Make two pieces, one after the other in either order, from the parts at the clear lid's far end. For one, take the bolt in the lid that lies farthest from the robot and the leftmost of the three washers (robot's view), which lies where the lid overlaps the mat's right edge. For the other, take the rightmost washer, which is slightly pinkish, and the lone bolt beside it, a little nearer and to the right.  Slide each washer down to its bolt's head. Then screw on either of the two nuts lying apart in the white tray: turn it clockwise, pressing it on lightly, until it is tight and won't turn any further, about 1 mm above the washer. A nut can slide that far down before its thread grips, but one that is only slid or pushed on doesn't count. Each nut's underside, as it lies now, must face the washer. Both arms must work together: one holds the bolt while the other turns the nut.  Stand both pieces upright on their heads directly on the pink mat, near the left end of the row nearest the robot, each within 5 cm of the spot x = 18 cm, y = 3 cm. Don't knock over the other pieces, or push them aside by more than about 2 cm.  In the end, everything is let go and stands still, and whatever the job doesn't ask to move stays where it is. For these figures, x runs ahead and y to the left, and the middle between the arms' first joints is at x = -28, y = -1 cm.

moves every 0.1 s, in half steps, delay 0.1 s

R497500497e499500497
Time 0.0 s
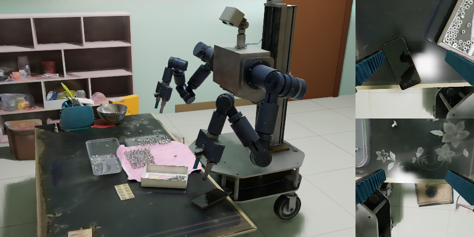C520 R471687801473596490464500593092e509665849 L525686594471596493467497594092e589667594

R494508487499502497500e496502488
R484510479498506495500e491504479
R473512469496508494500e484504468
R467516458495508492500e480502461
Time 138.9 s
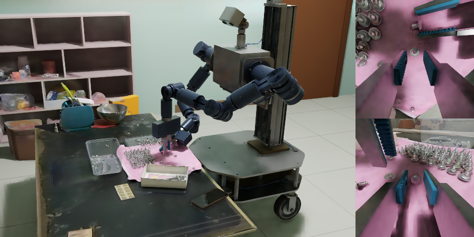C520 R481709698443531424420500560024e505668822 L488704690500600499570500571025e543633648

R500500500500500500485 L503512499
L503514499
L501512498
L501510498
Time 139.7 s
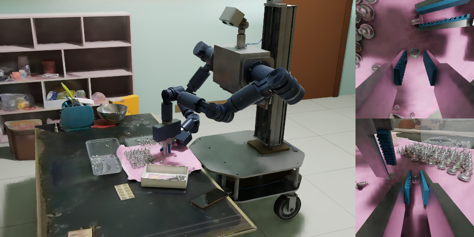C520 R481709698443531424420500560012e505668822 L489708689500600500570500571025e544636649

L500506500
L500506500
L500506500
L500506500
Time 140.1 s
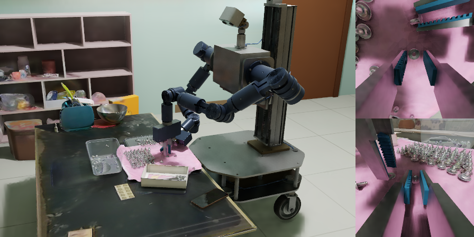C520 R481709698443531424420500560012e505668822 L489710689500600500570500571025e545637649

L501506498
L501504498
L500504500
L500504500
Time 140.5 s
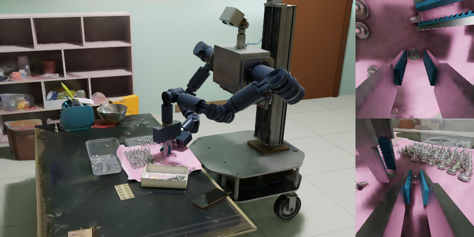C520 R481709698443531424420500560012e505668822 L489711689500600500570500571025e545637649

L500504500
L500506500e505506508
L500506500e505506508
hold
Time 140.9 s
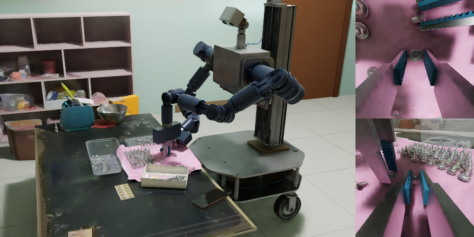C520 R481709698443531424420500560012e505668822 L489712689500600500570500571025e545638650

L500504500
L500504500
hold
hold
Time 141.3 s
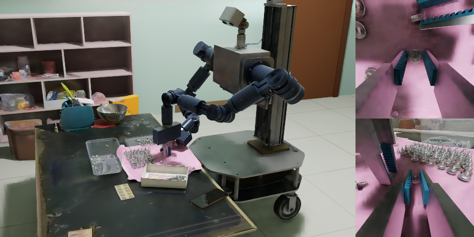C520 R481709698443531424420500560012e505668822 L489712689500600499570500571025e546638650

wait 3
R500500500500500500490 L500502500500500500487
L500502500500500500487
L502500501500500500494
L500500500500500500494
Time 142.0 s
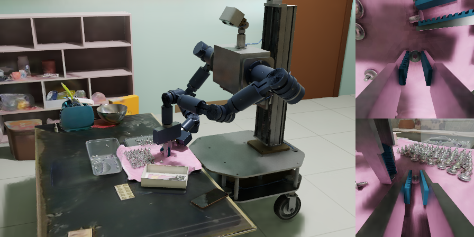C520 R481709698443531424420500560012e505668822 L489712689500600500571500571018e546638650

L500500500500500500494
L500500500500500500504
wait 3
R501490498500498500490 L503488497503498499500
R501480498497496501490 L505478493503494499500
R503478499 L505476491503494499500
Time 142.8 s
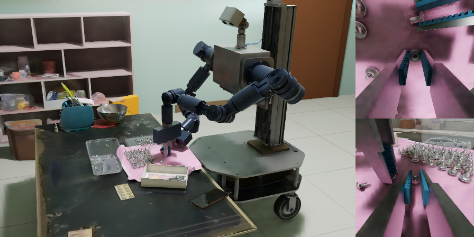C520 R482708697444531423419500559012e505667822 L489711689500600500570499572018e546639649

R502478501497498501490 L505474491505496498500
R500478500 L505474491505496498500
R501478498498496499490 L505474491504494500500
R501486498 L504484495
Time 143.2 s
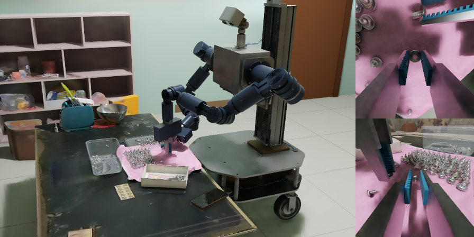C520 R482703697446529421418501557012e504666823 L490705687502600504567496574018e546640646

R503486499495494502490 L507486494507494498500
R508478496490490503490 L510480491513486494500
R508476496489488502490 L511478489513484494500e499506463
R505482498491492501490 L509482493510490497500e498502465
